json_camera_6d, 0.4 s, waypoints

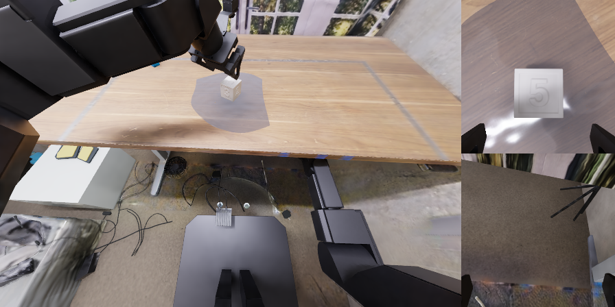R 309 -78 636, 11 -47 88, 98 -9 -17, 99. L -18 -232 379, 28 8 96, 83 47 -29, 78. Base. Camera 315, 0 -50 -87
{"right": {"position": [0.309, -0.078, 0.636], "rotation": [-0.156, -0.881, -0.447, 0.981, -0.087, -0.171], "gripper": 0.099}, "left": {"position": [-0.018, -0.232, 0.379], "rotation": [0.472, -0.879, -0.065, 0.835, 0.469, -0.288], "gripper": 0.078}, "base": [0.000, 0.000, 0.000]}

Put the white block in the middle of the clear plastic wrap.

{"right": {"position": [0.309, -0.078, 0.636], "rotation": [-0.156, -0.881, -0.447, 0.981, -0.087, -0.171], "gripper": 0.099}, "left": {"position": [-0.018, -0.234, 0.375], "rotation": [0.473, -0.878, -0.071, 0.834, 0.472, -0.284], "gripper": 0.080}, "base": [0.000, 0.000, 0.000]}
